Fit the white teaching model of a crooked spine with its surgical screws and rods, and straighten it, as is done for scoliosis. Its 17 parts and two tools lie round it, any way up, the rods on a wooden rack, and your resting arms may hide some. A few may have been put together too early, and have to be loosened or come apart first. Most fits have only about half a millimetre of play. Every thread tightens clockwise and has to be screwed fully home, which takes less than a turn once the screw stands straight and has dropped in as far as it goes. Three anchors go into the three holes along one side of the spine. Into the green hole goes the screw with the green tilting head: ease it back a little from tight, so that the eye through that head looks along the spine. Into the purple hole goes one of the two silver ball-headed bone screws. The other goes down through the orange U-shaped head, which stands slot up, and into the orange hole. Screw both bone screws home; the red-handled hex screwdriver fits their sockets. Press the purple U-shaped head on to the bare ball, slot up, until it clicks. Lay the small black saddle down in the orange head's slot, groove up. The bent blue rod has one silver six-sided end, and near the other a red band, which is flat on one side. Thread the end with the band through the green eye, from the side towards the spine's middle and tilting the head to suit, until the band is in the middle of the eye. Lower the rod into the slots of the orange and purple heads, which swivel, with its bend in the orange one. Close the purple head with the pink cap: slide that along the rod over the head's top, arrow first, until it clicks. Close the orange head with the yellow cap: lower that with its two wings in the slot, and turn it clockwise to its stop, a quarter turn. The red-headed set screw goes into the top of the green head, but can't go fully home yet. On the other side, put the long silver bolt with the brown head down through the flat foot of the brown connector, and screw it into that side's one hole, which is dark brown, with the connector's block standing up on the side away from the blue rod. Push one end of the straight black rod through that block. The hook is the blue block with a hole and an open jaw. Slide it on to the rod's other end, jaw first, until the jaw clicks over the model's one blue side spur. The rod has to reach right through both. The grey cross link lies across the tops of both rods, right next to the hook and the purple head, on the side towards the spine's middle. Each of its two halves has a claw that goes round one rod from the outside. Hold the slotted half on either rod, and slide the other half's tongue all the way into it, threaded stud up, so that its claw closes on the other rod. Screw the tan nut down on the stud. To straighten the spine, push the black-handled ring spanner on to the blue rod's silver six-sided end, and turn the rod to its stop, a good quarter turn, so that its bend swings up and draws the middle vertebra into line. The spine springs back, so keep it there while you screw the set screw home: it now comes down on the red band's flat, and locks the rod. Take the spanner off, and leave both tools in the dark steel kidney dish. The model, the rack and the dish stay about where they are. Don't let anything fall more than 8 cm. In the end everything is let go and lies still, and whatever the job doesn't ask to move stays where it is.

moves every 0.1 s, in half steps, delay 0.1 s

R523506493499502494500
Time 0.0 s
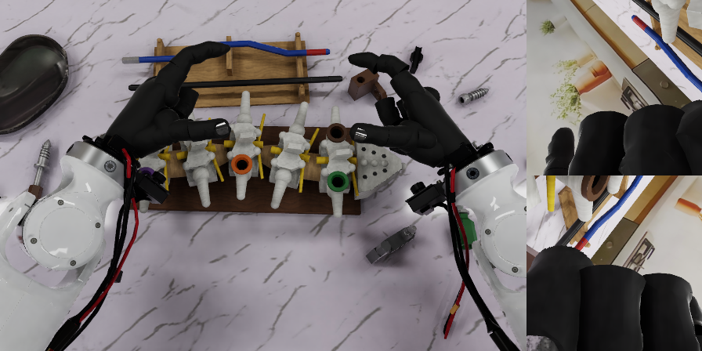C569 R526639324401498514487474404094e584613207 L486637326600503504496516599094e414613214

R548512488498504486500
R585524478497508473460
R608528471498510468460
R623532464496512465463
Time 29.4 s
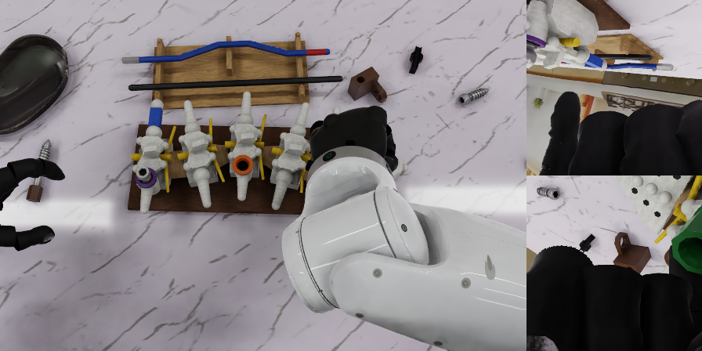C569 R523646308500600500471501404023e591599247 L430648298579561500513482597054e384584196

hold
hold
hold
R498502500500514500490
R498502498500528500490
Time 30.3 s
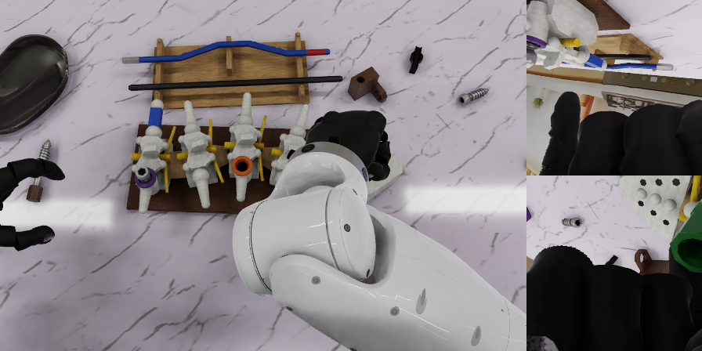C569 R522646308502600501447502415021e570614233 L430648298579561500513482597054e384584196

R504504498498534502490e392520445
R504504498498526502490e416508462
R504504498500514502490
R504502498500506500504
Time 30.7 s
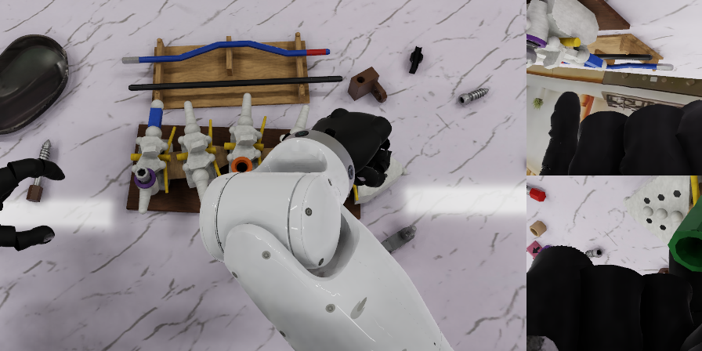C569 R522646308500600500430500428019e551619223 L430648298579561500513482597054e384584196

R504502498
R504502498
R504502498
R504502498
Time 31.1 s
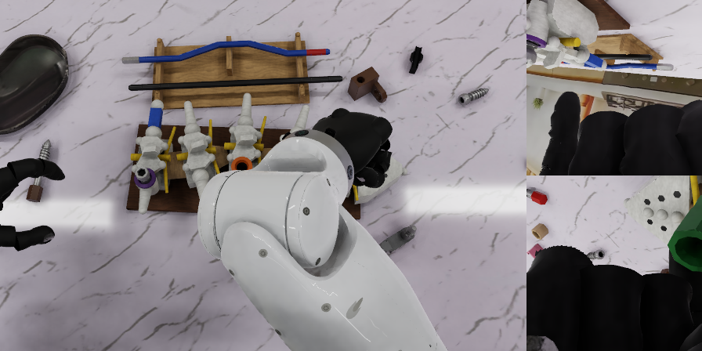C569 R522646308500600501429500429019e551619221 L430648298579561500513482597054e384584196

R504502498
R504502500
R504502500
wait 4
R502502500498484500500
R502502500498470500500
R502500500500460498500e529504461
R502500502502454498500e530504455
R502500500502456502500
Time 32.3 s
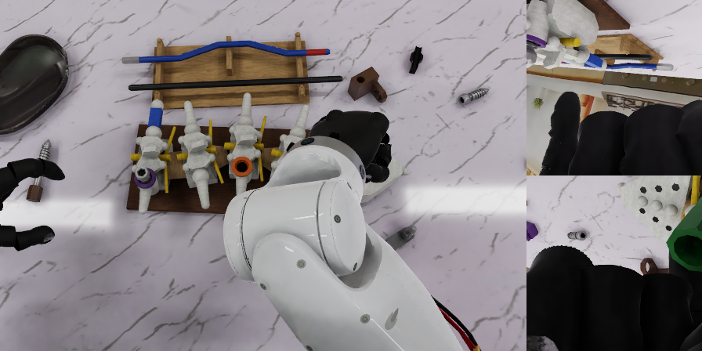C569 R522646308501600500451500413019e557619218 L430648298579561500513482597054e384584196

R504500502502456500500
R504500502500464500500
R504500502500474500500
R502500502502486498500
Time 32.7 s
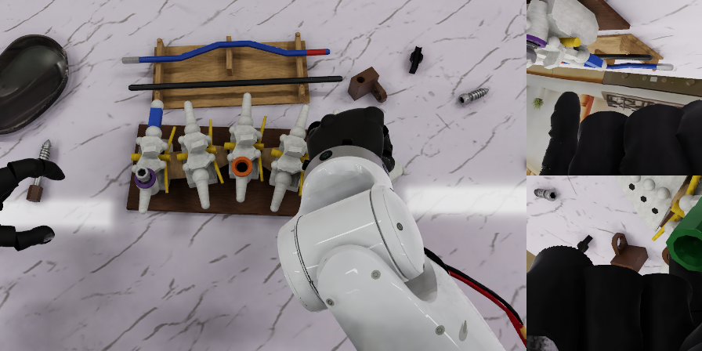C569 R522646308500600500472500404019e565619215 L430648298579561500513482597054e384584196

hold
hold
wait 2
R500500500501500506500
R502500500501500512500
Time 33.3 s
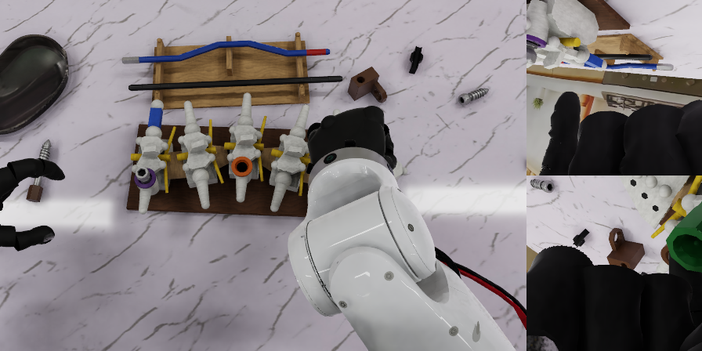C569 R523646308500600500476500403019e567618214 L430648298579561500513482597054e384584196

R502500500501500510500
hold
hold
hold
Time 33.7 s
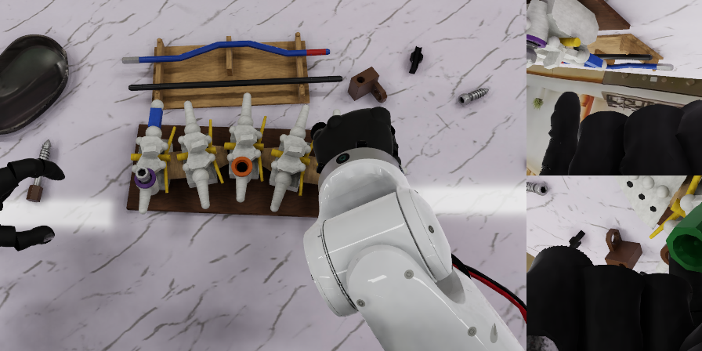C569 R523646308495600501476499403019e568618213 L430648298579561500513482597054e384584196

hold
R498498502500498500522
R498498502500498500522
R498498502500498500511
R498498502
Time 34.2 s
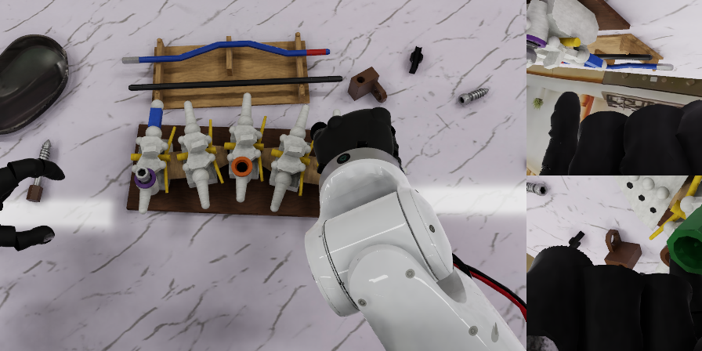C569 R523646308495600500476499403032e568618213 L430648298579561500513482597054e384584196

hold
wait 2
R498476500
R500454500
R517440508
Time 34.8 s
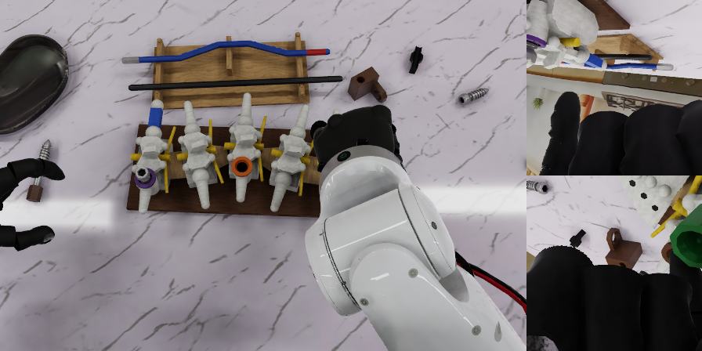C569 R523644308496600500477499403034e569618214 L430648298579561500513482597054e384584196

R537442512500502498500
R578470525499502492509
R605498533499502490509
R627516535497504488505
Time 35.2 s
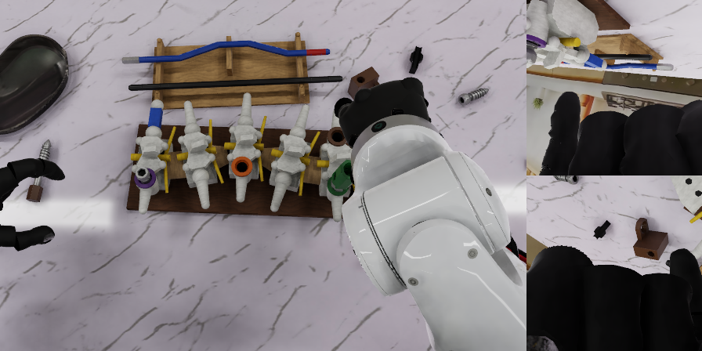C569 R533636311498600499477499403039e572617217 L430648298579561500513482597054e384584196

R627524535497504488500
R629526535497504488500
R627528533495504487500
R629528533495504487500
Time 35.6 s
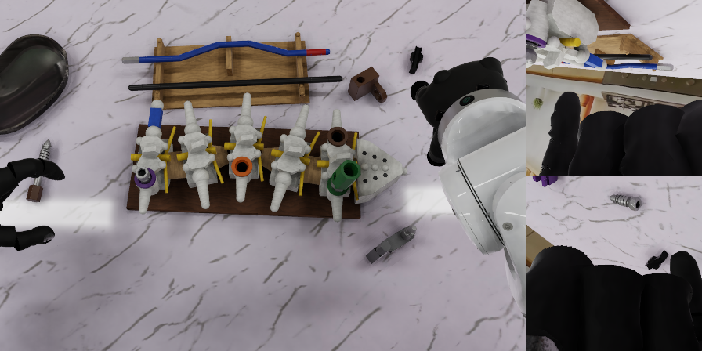C569 R561641319507600497476499403042e585612216 L430648298579561500513482597054e384584196

R627526533495502487500
R629524533497502488500
R627524533497504490500
R627528531495504489500
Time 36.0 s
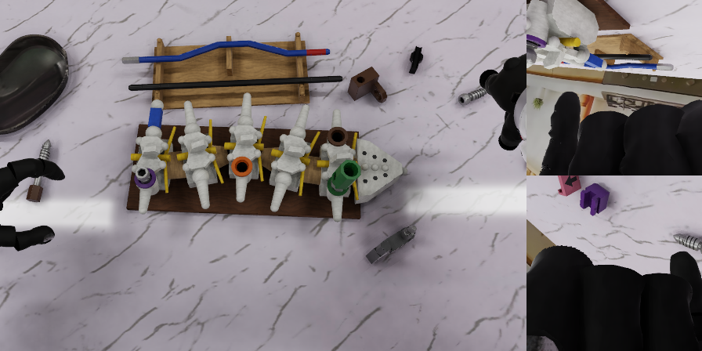C569 R585646326515599495476499403042e593608218 L430648298579561500513482597054e384584196

R627526533495504487500
R627526533495502487500
R627526533495502487500
R623524531495504489500
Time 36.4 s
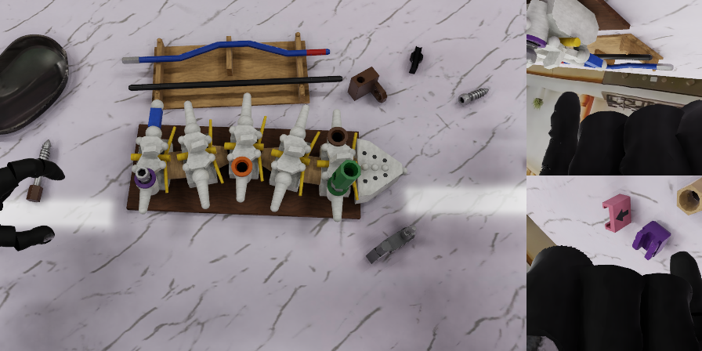C569 R610651333523597492475498403042e599603223 L430648298579561500513482597054e384584196

R617524530495504489500
R600522526497502490500
R582520520497502492500
R557514513
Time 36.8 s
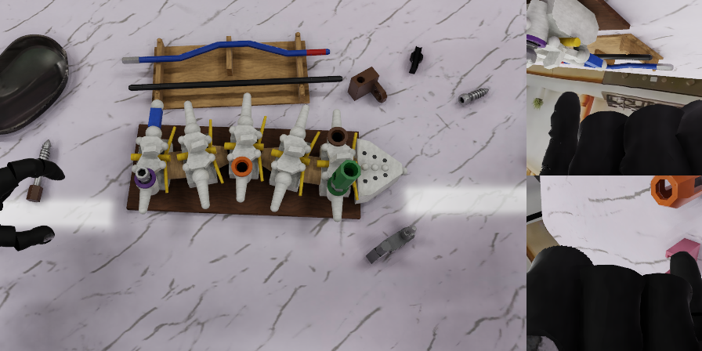C569 R630655339530595490474498404042e601599230 L430648298579561500513482597054e384584196

R541510509498502498500
R522506505
R508504501
hold
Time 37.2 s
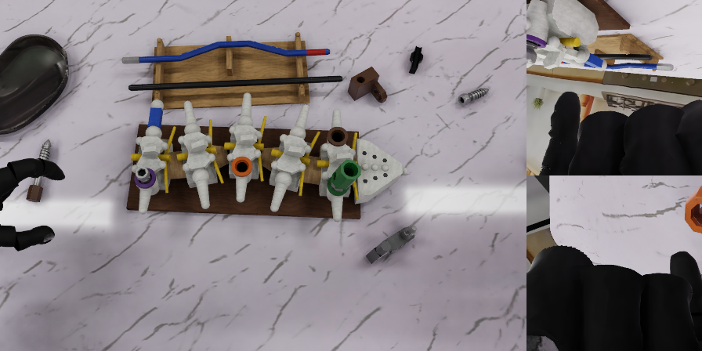C569 R635656340530595489473498404042e602597233 L430648298579561500513482597054e384584196

hold
hold
R510514503500498498500
R521526509502496496500
R524534505
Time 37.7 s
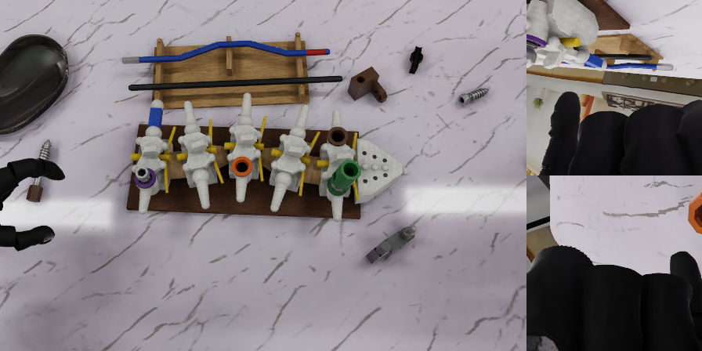C569 R637658341532594490474499403042e602597234 L430648298579561500513482597054e384584196

R520534504
R512532503502500500500
R506530501
R502528498
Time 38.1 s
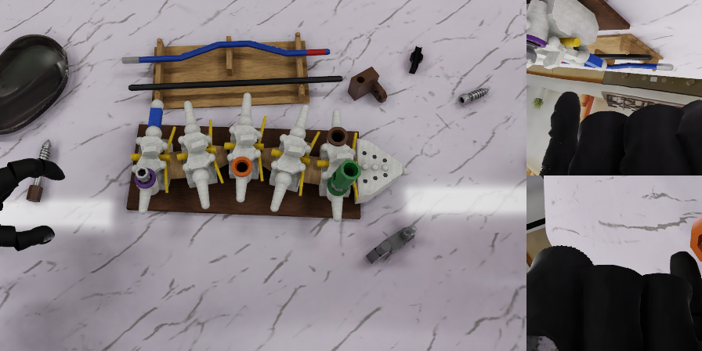C569 R640664342532594492475500403042e600597237 L430648298579561500513482597054e384584196

R502526500
R502514500
R500506500
R500500502500500500471
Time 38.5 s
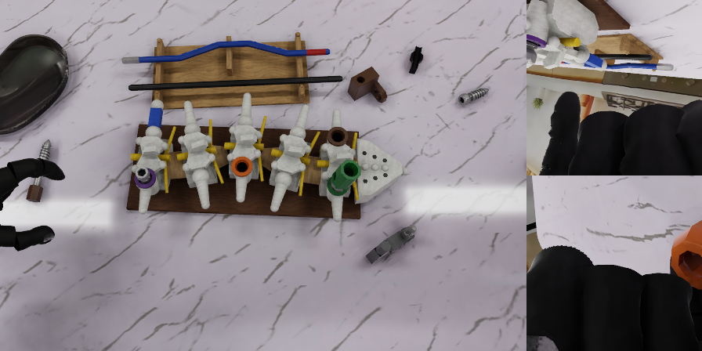C569 R641668341532594492475500403042e599598238 L430648298579561500513482597054e384584196

R500500502500500500471
R498500500500500500489
R498502500500500500490
R498502500500500500490
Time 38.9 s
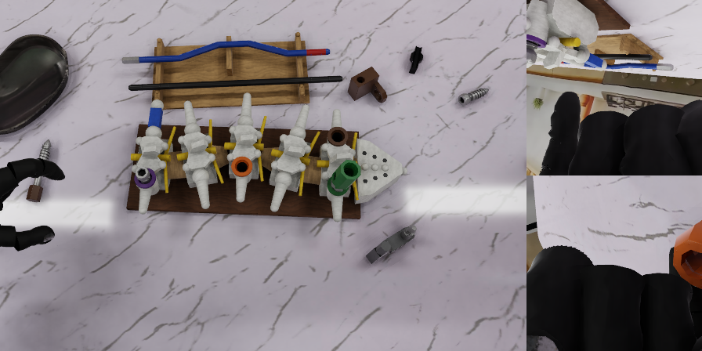C569 R641668341532594492475500403030e600597238 L430648298579561500513482597054e384584196

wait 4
R500476500 L519490506504504498500
R500452500 L539478515510508497500
R480436498499500510490 L570460524519514494489
R456438495497500522490 L591450529525518495489
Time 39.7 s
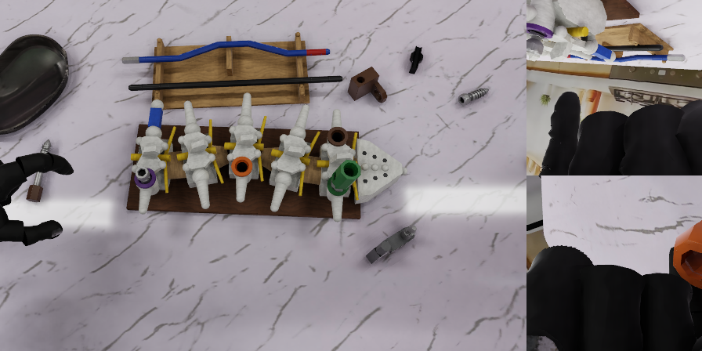C569 R640663341531595491475499403030e601597236 L435645300580560500517477596052e385586197

R419444490495498542490 L607440535529520493495
R393448485493498556490 L610436537531520492500
R381448486493500560490 L612434540531520492500
R377452485491500561490 L612434540529522491500
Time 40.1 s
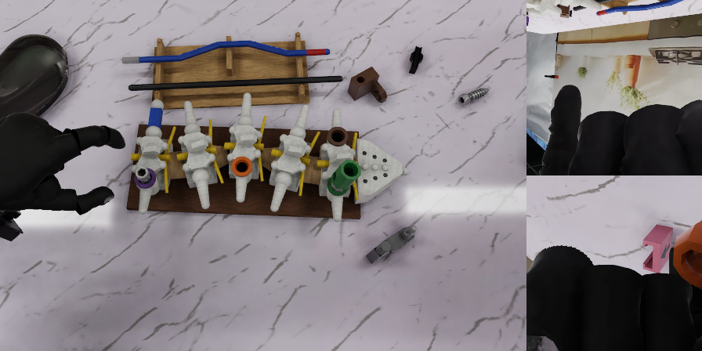C569 R618652337493598484478483404030e600598233 L457633308582557501530456585045e391595205

R379452484491498561490 L612432540531522492500
R381450484493500562490e483512504 L610434539531520492500
R379452486493500562490e484512502 L610436539529520491500
R379458482489500561490 L610436539529522491500
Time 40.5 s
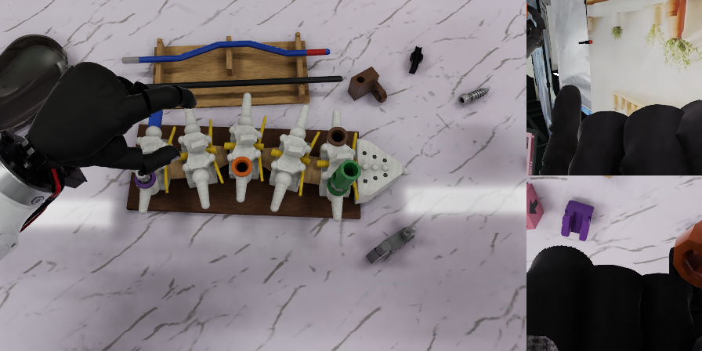C569 R594643334455586478489470405030e596602234 L477622314584554500538440570045e399603215

R377460481489500561490 L601444534527520493500
R379458482491500561490 L591454531523516495500
R377458481491500561490 L576482519515510496500
R378460479489500561490 L569504510506506497500
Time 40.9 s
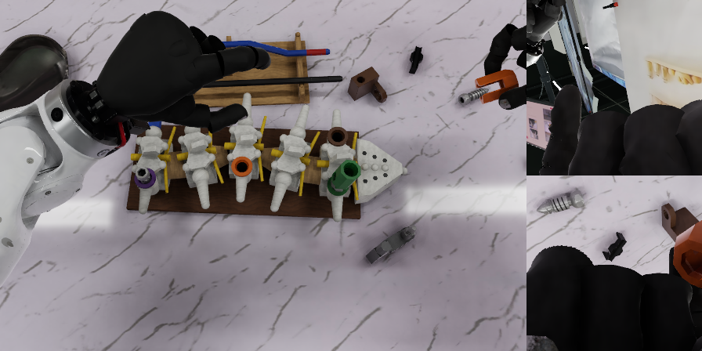C569 R565633330419551472507460408030e588607234 L498612321587550499543426552045e410609229

R376460479488498563490 L552520502
R376462479490500563490 L540518501
R378464479489500561490e440530479 L520512500
R380464480489500561490e436526476 L508504499
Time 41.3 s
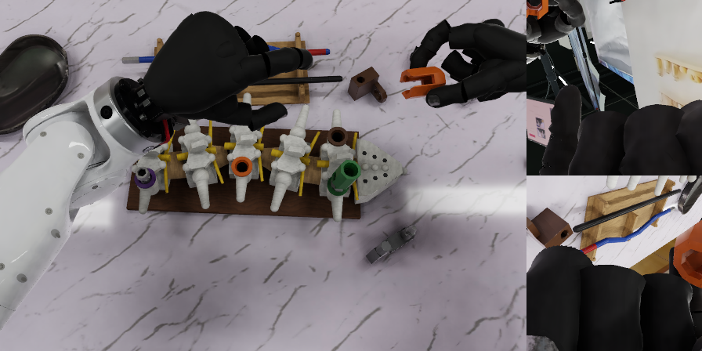C569 R542626326406513469524461411030e577613232 L505615321587550498544426551045e415611233

R395470481490498551490
R407476483493498543490
R439482491494500532490
R455490491495500524490
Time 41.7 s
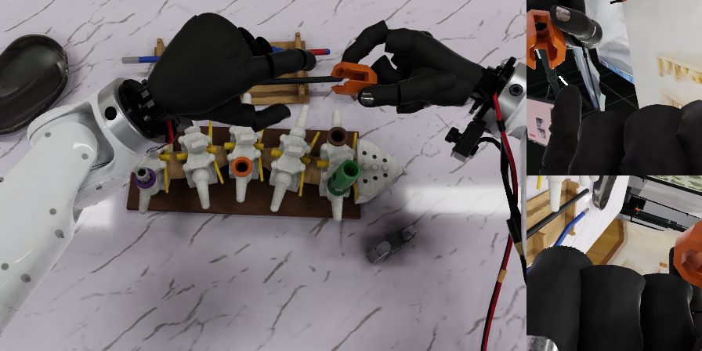C569 R522619323408478468538466414030e565617229 L506615321587550498544426551045e415611233

R480494498499502512490
R492500499
hold
hold
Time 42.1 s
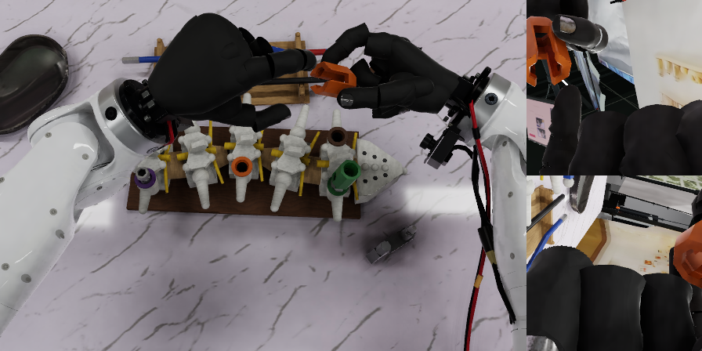C569 R518618322410470469540468414030e561618228 L506615321587550498543426551045e416611233

hold
L507490509502498500500
L516480516
L523488513
L526500505
L526512499
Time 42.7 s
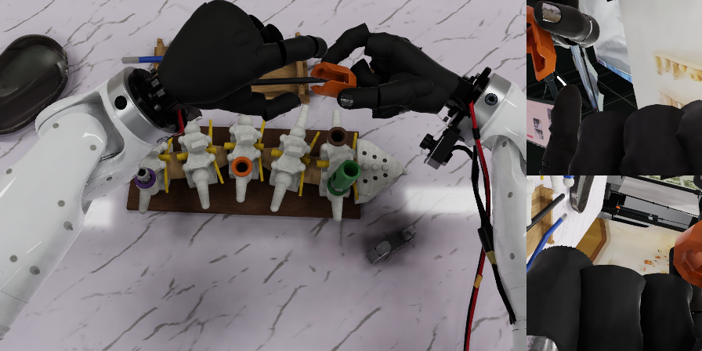C569 R518618322410470469540468414030e561618228 L509614323587550499543426551045e418611235

L526514499
L524514499
L522512501
L512506499
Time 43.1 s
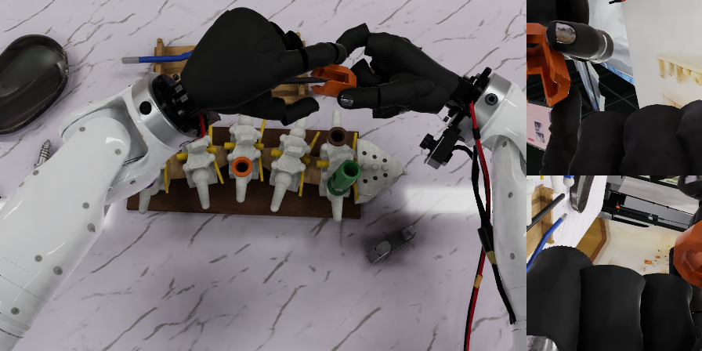C569 R518618322410470469540468414029e561618228 L515617323587550499543426551045e421612236

L504502500
hold
hold
hold
L500500500500500500471
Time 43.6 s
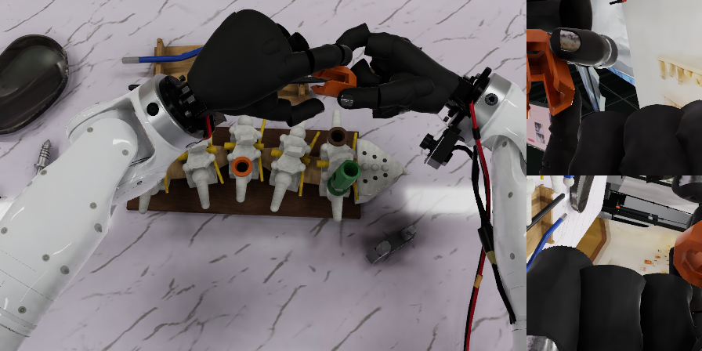C569 R518618322410470469540468414029e561618228 L515617323587550499543426551045e422612236

L500500500500500500471
L500500500500500502489
L500500500500500502489
L500500500500500500489
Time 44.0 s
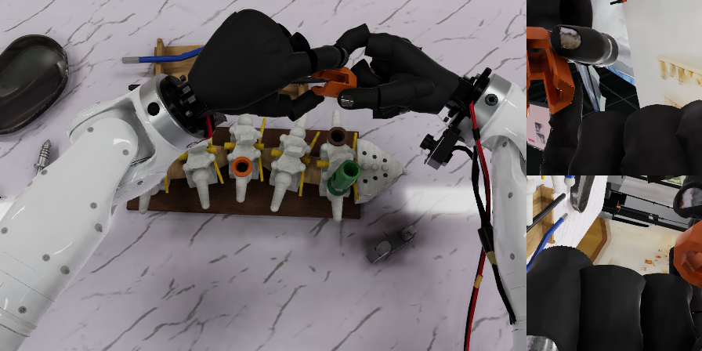C569 R518619322410470469540468414029e561618228 L515617323587550499543426551030e422612236

hold
hold
hold
hold
R500498500500498500519
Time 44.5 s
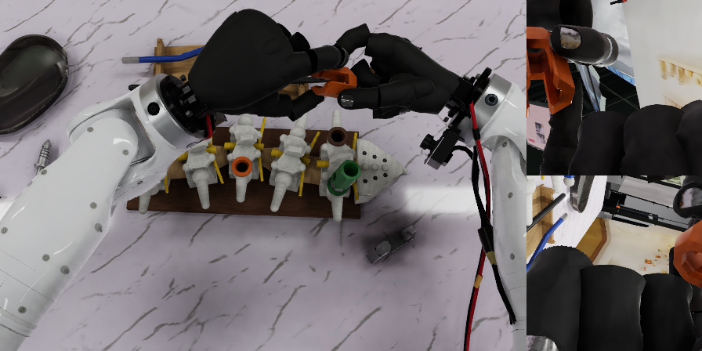C569 R518619322410470469540468414029e561618228 L515617323587550499543426551030e422612236

R500498500500498500519
R500500500500500500511
hold
hold
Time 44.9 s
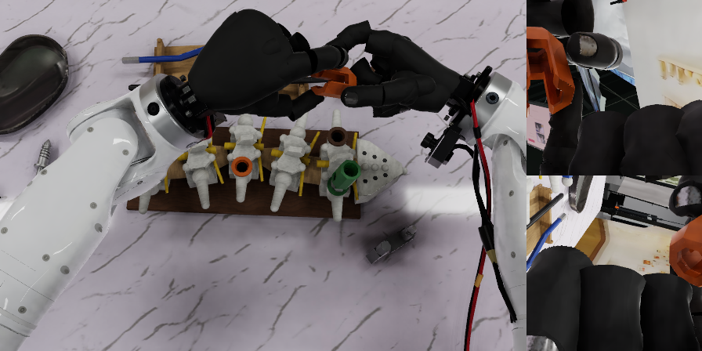C569 R518618322410470469540468414041e562617228 L515617323587550499543426551030e422612236

hold
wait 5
R515506506
R533510510
R546512516
